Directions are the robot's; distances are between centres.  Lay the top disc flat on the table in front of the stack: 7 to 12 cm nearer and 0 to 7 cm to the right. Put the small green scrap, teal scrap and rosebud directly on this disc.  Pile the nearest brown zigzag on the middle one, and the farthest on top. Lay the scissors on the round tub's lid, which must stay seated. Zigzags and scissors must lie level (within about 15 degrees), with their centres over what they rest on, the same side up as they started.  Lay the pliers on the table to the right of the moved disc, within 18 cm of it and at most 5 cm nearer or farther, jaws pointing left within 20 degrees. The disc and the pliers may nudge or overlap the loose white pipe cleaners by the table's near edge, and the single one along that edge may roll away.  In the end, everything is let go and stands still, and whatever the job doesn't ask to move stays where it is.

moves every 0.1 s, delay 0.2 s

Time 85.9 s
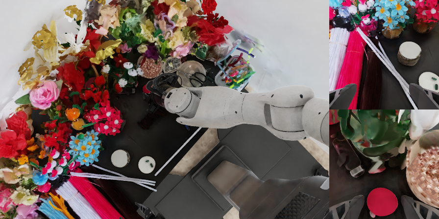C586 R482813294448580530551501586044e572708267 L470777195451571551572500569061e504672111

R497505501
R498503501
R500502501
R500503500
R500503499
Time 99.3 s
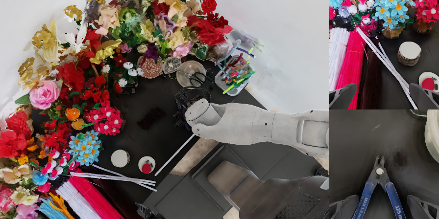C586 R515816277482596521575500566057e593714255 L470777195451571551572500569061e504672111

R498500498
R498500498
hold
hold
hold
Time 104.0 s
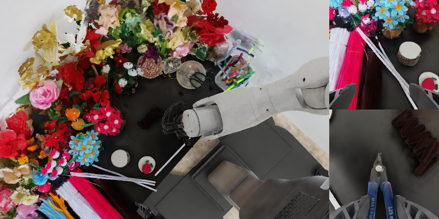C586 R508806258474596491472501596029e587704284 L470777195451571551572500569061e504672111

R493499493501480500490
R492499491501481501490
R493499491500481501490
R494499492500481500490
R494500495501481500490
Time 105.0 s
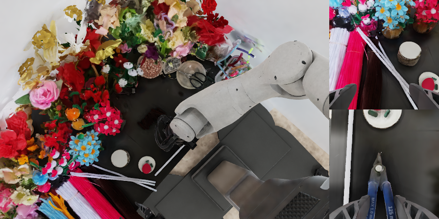C586 R504809251482596479424500565029e570696289 L470777195451571551572500569061e504672111

R500509498
R500509497
R501507498
R501506499
R500506498
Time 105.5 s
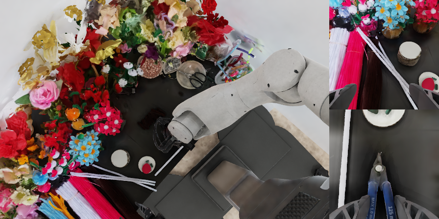C586 R503812250482596479424500565029e568698286 L470777195451571551572500569061e504672111

R500504498
R500503498
R500504498
R500504497
R500502497500499500530
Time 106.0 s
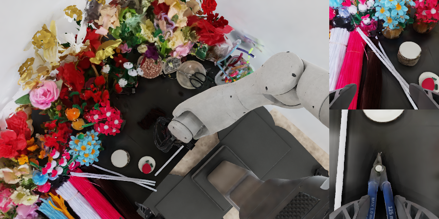C586 R503815251482596479424500565029e567699285 L470777195451571551572500569061e504672111

R500501498500499500530
R500500498499499500525
R500500498499499500507
hold
hold
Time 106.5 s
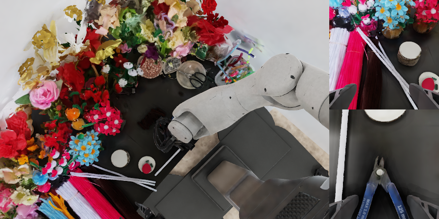C586 R504815250483596479424501565058e567699284 L470777195451571551572500569061e504672111

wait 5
R499490500
R500481500
R502469504
R504462507500501501500
R503465507
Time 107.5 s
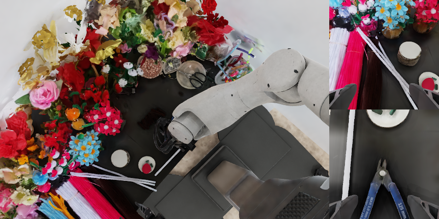C586 R505809250483596478423501564058e569697288 L470777195451571551572500569061e504672111

R502472504
R501485503
R500495502
hold
hold
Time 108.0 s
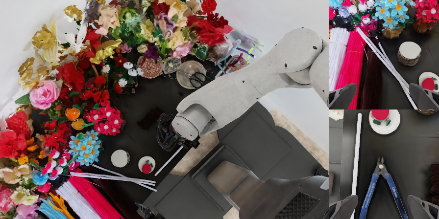C586 R505798252482596479423500564058e574692296 L470777195451571551572500569061e504672111

hold
hold
hold
hold
hold
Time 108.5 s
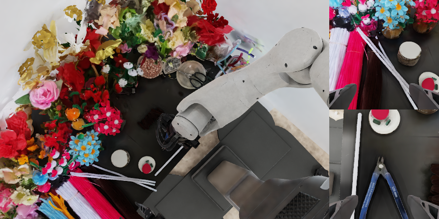C586 R506798252482596479423500564058e574692296 L470777195451571551572500569061e504672111

hold
hold
hold
hold
hold
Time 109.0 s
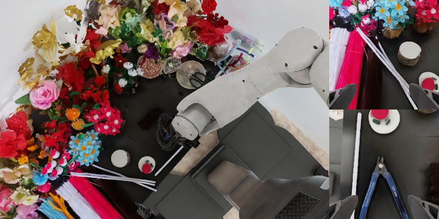C586 R506798252482596479424500565058e574692296 L470777195451571551572500569061e504672111

done
